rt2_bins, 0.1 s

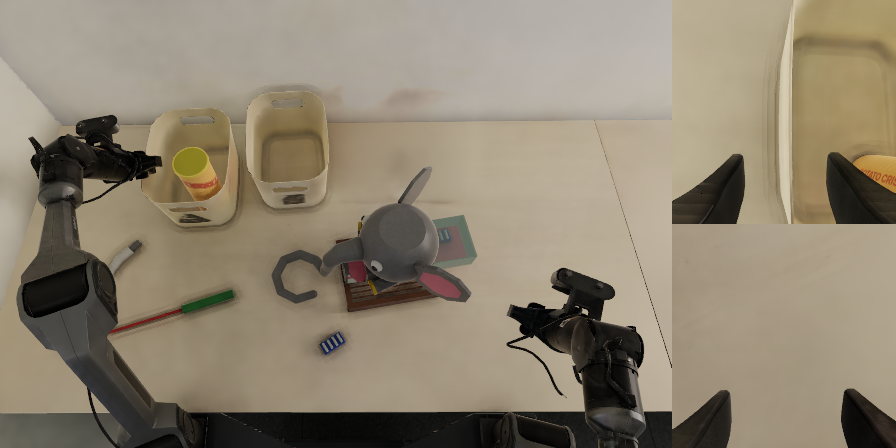R 177 -344 161, 30 -14 -94, -40 -92 1, 57. L 506 428 151, 46 -8 -88, 7 -99 13, 43. Camera 21 8 915, 42 1 -91, 0 -100 -1

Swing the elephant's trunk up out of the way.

0 128 128 128 128 128 128 104 119 125 135 128 128 128 137
